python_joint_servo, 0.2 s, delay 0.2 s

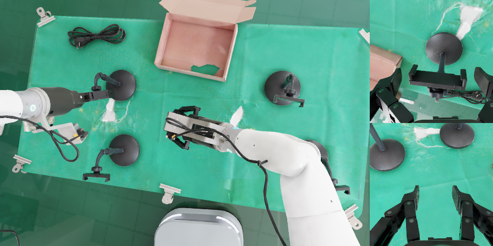R joints 90 -64 -64 42 -68 -62 10, 511 4 131, 19 71 -67, 97 -26 0, 50. L joints -126 75 113 -26 64 74 71, 577 205 193, 21 -11 -97, -15 98 -15, 99. Camera 454 -192 969, 6 18 -98, 2 -98 -18
right.servo_j([1.567, -1.112, -1.115, 0.739, -1.179, -1.081, 0.173])
right.gripper.move(0.050)
left.servo_j([-2.193, 1.306, 1.964, -0.462, 1.125, 1.291, 1.237])
left.gripper.move(0.099)

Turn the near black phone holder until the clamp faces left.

right.servo_j([1.555, -1.110, -1.115, 0.762, -1.177, -1.071, 0.176])
left.servo_j([-2.231, 1.289, 1.969, -0.507, 1.127, 1.311, 1.210])
left.gripper.move(0.100)
